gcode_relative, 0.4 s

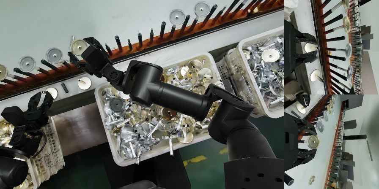R 530 42 192, 81 48 -33, 51 -86 0, 64. L 430 281 63, 81 -13 -58, -17 -99 0, 28. Camera 200 -118 827, 11 -3 -99, -31 -95 -1

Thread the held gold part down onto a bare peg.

T1 G91 G1 X-0.4 Y-0.1 Z-5.6 A0.0 B0.0 C0.0 S49.6
T2 G91 G1 X4.3 Y-0.6 Z-2.6 A0.0 B0.0 C0.0 S27.8
